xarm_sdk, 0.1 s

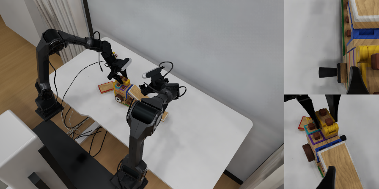R 359 -71 268, 22 78 -59, 96 -28 0, 77. L 353 102 171, 9 -50 -86, -99 -17 -1, 37. Camera -242 -561 1182, 46 40 -79, 66 -75 0
right.set_servo_cartesian([358.6, -71.0, 267.5, -179.5, -54.2, 73.6])
right.set_gripper_position(653)
left.set_servo_cartesian([352.6, 102.1, 171.3, -179.6, -30.4, -80.4])
left.set_gripper_position(316)

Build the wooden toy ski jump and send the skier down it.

right.set_servo_cartesian([358.6, -71.0, 267.5, -179.5, -54.2, 73.7])
right.set_gripper_position(658)
left.set_servo_cartesian([352.4, 102.2, 171.1, -179.7, -30.4, -80.3])
left.set_gripper_position(666)
